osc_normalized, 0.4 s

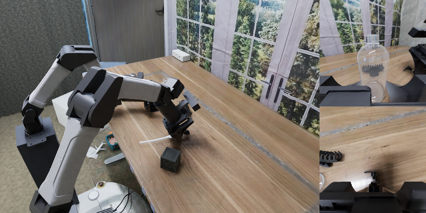R 485 -98 15, 53 -11 -84, -24 -97 -2, 45. L 548 96 35, 84 -53 0, -53 -84 0, 74. Camera 97 -627 603, 42 71 -56, 86 -51 0

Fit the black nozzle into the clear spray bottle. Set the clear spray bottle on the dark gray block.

[-0.002, 0.003, 0.220, 0.096, 0.334, 0.042, -0.22, 0.000, 0.000, 0.000, 0.000, 0.000, 0.000, -1.00]
